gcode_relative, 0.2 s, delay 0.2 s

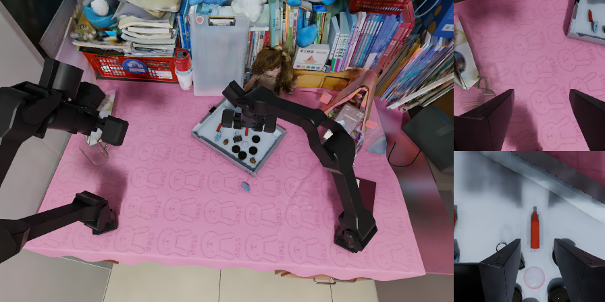R 376 -59 55, 34 -3 -94, -7 -100 0, 31. L 187 323 283, 48 -16 -86, -31 -95 0, 51. Camera -183 -1 830, 50 1 -87, 6 -100 2

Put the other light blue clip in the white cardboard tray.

T1 G91 G1 X-13.4 Y2.9 Z-0.3 A-0.6 B1.2 C2.5 S31.2
T2 G91 G1 X0.0 Y0.0 Z0.0 A0.0 B0.0 C0.0 S51.0
